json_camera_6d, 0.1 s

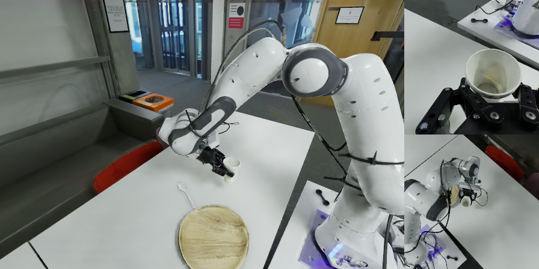R 124 148 823, 81 51 27, -2 49 -87, 64. Camera 717, 1 -86 -52
{"arm": {"position": [0.124, 0.148, 0.823], "rotation": [0.582, -0.704, -0.406, -0.017, 0.489, -0.872], "gripper": 0.064}}

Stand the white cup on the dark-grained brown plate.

{"arm": {"position": [0.095, 0.184, 0.751], "rotation": [0.533, -0.585, -0.612, -0.389, 0.472, -0.791], "gripper": 0.064}}
